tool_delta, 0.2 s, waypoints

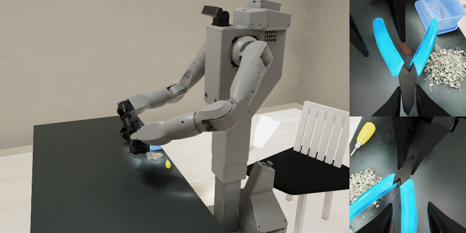R -215 795 1764, 34 70 -62, -87 0 -49, 42. L -180 812 1705, -6 65 76, 100 -1 8, 18. Camera 881, 0 34 94, 100 0 0

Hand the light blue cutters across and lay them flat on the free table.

R500500488500500500501 L495504492502501500482
